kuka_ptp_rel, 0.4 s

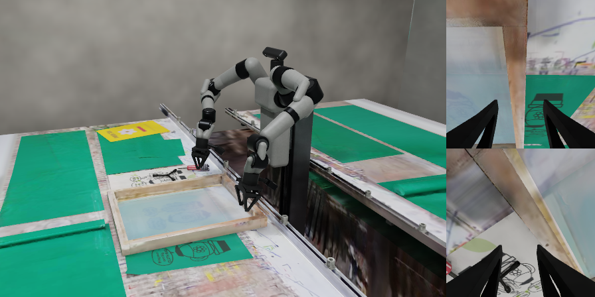R joints -53 39 -76 -119 -40 18 -71, 372 15 90, 16 9 -98, 53 83 16, 40. L joints -57 83 -72 -89 -96 -45 6, 335 471 106, 20 1 -98, -2 100 1, 50. Camera 860 1706 818, -32 -88 -34, -94 34 0

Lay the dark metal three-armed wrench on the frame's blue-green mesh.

R: PTP_REL {A1 4.41, A2 4.01, A3 4.60, A4 -1.41, A5 5.90, A6 9.23, A7 4.17}
L: PTP_REL {A1 -0.06, A2 -0.08, A3 -0.03, A4 0.10, A5 0.20, A6 -0.33, A7 0.49}
L: GRIP(50.5)
